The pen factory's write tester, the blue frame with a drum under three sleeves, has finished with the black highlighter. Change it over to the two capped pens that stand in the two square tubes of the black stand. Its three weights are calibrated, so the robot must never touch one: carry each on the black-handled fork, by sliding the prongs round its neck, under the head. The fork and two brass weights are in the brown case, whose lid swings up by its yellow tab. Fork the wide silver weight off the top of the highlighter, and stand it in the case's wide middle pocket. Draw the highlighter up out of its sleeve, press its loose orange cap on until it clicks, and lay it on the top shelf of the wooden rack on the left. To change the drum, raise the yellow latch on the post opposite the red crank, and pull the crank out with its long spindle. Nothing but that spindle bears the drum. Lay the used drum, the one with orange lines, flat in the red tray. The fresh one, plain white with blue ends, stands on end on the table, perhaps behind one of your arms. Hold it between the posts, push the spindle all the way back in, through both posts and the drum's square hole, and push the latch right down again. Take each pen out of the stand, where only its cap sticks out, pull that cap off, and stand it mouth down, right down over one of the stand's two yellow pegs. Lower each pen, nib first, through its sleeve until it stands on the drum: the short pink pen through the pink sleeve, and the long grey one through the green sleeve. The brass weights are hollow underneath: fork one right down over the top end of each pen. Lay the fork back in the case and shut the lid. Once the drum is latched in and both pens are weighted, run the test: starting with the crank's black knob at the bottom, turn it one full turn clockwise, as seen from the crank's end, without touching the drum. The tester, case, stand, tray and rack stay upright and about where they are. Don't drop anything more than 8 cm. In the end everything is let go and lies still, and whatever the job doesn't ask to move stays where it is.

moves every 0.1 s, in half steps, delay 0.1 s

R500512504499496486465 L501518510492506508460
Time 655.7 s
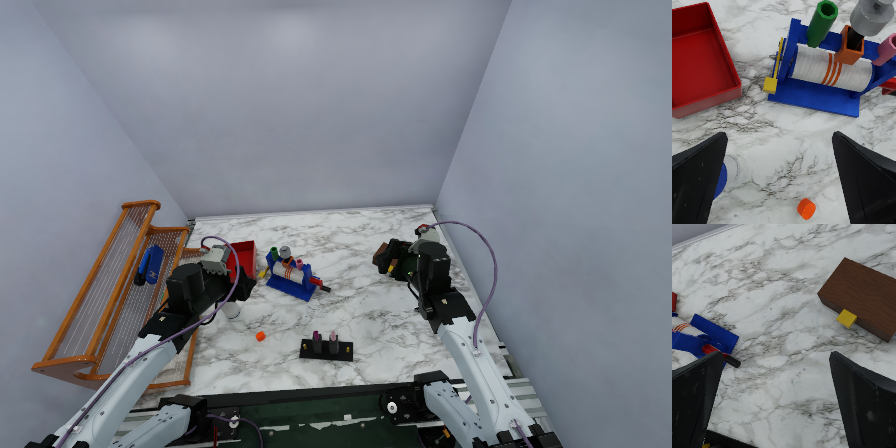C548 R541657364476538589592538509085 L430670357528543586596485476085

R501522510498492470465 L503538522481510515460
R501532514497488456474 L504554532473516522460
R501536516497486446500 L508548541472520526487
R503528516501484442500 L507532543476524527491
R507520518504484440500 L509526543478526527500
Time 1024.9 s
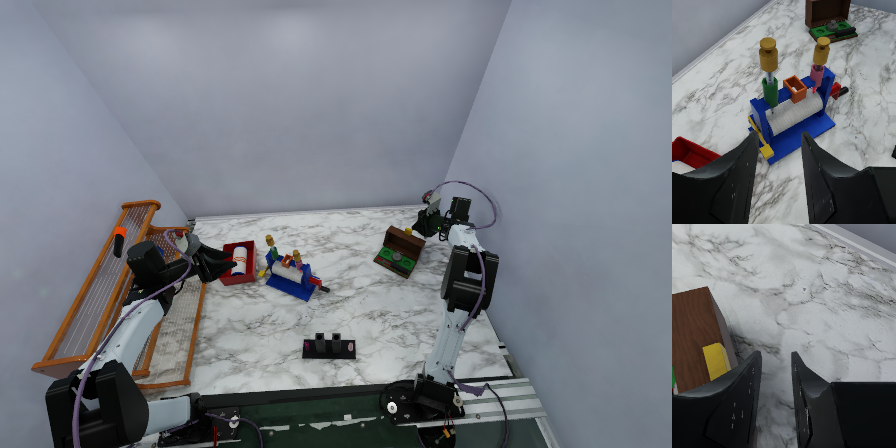C548 R577690424447546572581502559024 L427654365583509555556500417033

R504516502498506498500
R504514502498506496500
R504516502498506496500
R504516502498506498500
R504516502498506498500
R504516502498506498500
R504516502496506498500
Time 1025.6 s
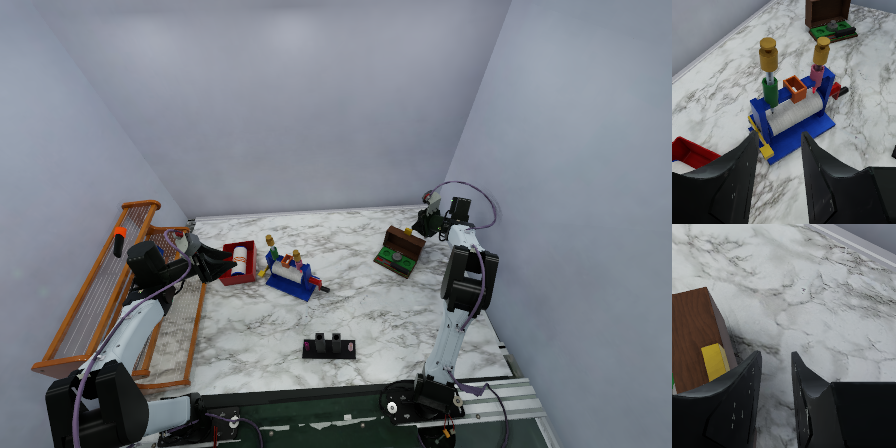C548 R577690425447545572581502559024 L427654365583509555556500417033

R504516500496506498500
R502514500496506498500
R502514500498504498500
R502514500
R502512502
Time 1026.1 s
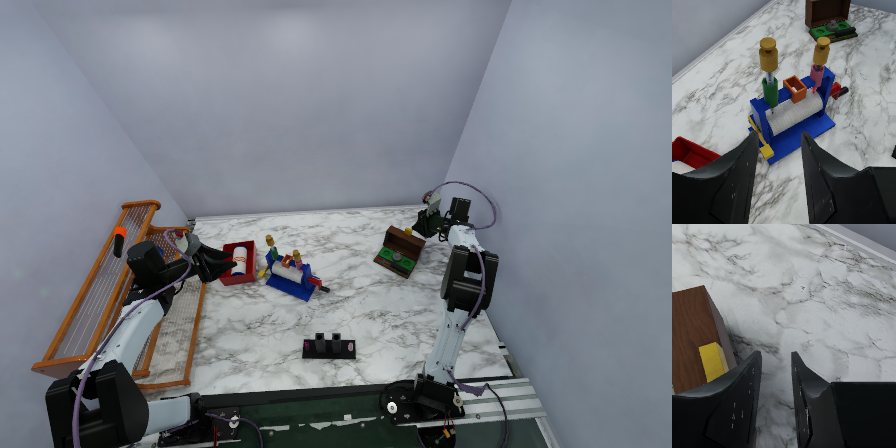C548 R577691424448546572581502558024 L427654365583509555556500417033

R502508502
R502508502
R491498487
R478486471
R467474454
R459448445
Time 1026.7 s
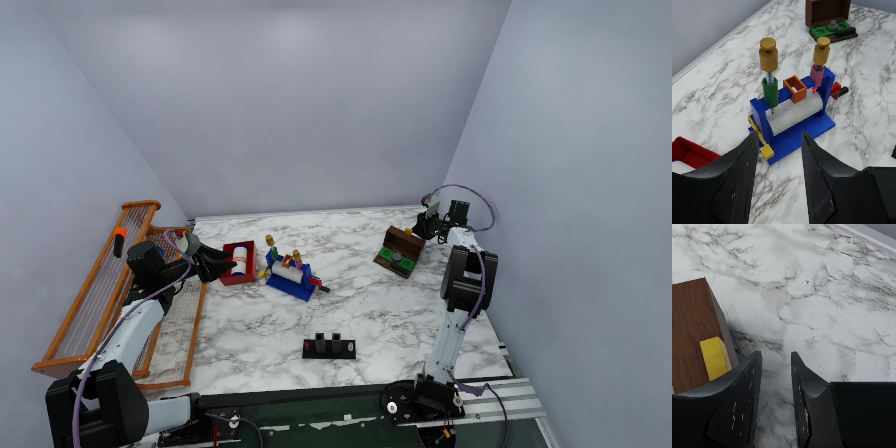C548 R576693423448546572582503558024 L427654365583509555556500417033

R452450437
R452458437
R456472435
R458482437
R461492444504506496500
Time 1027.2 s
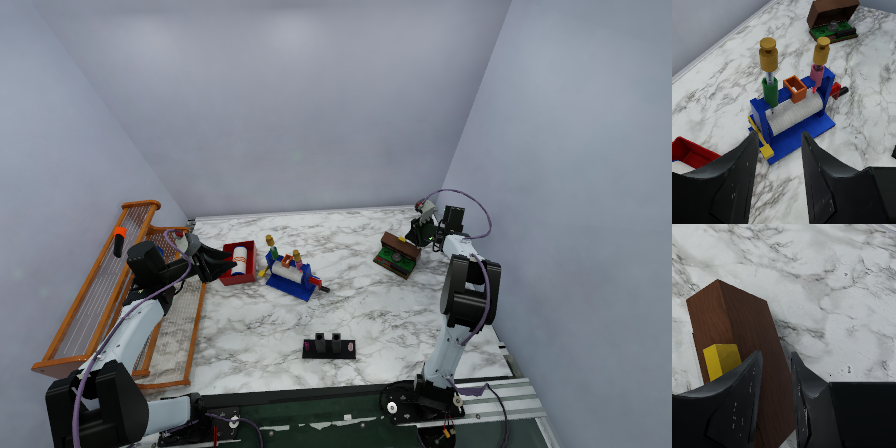C548 R566689409447548570581505559024 L427654365583509555556500417033

R465498448506506496500
R471508456508506494500
R474514460508506494500
R480520471510506495500
R485520481510506495500
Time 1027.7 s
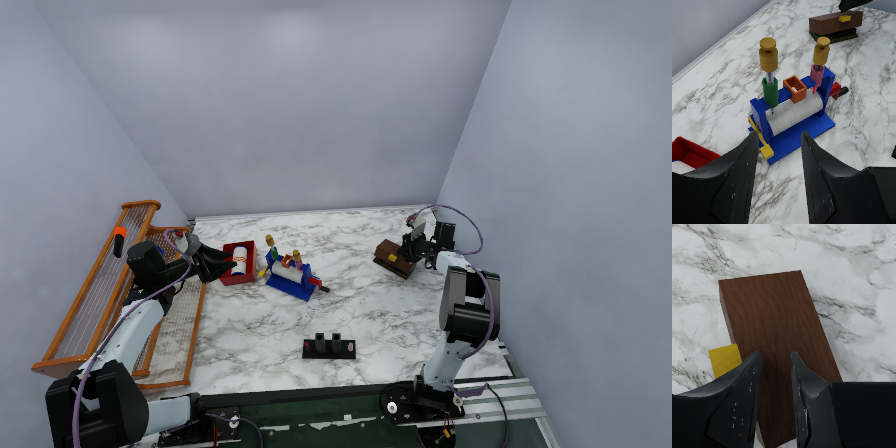C548 R559696398446549568581507559024 L427654365583509555556500417033

R494506494512506495500
R500500500512506495500
R502500502510506495500
R500506498506506494500
R500508494502506496500
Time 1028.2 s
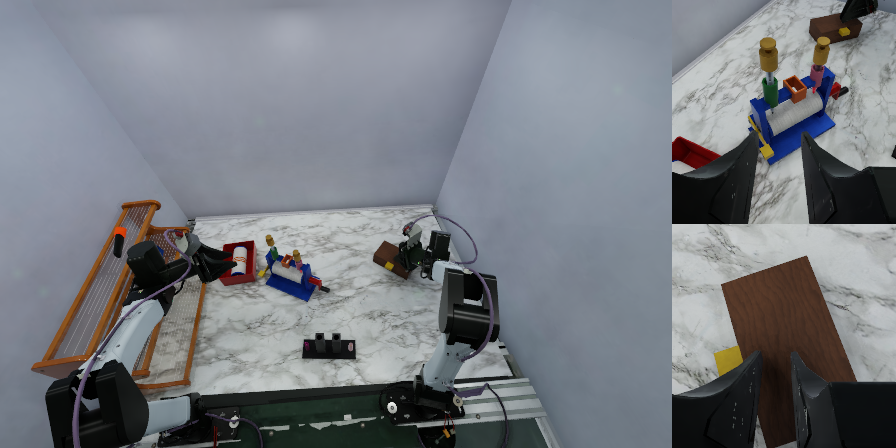C548 R556700396447547570581504559024 L427654365583509555556500417033

R503514490498506496500
R503520486492508498500
R503524482490508497500
R503530478486508497500
R503534476484508497500
